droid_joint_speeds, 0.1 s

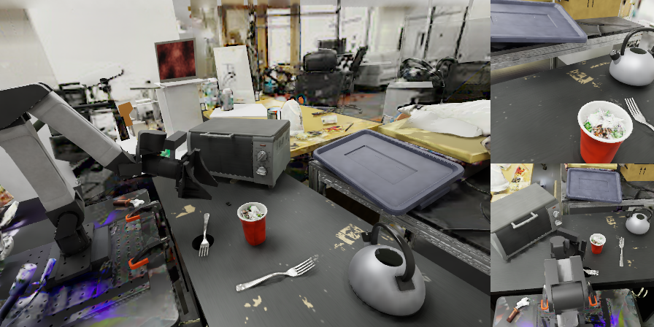R joints 4 84 25 41 37 7, 362 -75 130, 79 -56 -26, -56 -83 7, 73. Camera 208 -643 475, 39 82 -43, 88 -47 -10

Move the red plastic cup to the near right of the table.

[0.00, 0.96, -0.05, 1.20, 0.39, 0.04, 0.02]
